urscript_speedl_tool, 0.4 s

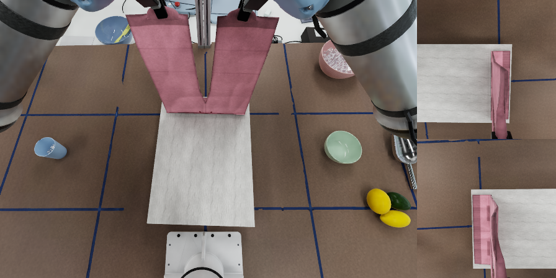R 67 278 363, -17 98 1, -3 0 -100, 12. L -94 277 369, 18 98 -1, 3 0 100, 12. Camera 797, 0 94 34, 100 0 0

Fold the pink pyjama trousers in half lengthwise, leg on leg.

speedl(in_tool([0.027, 0.161, 0.150, 0.13, -0.04, -0.03]), a=5) # right
rq_move(254) # right
speedl(in_tool([0.026, -0.163, 0.149, -0.13, -0.01, 0.02]), a=5) # left
rq_move(255) # left
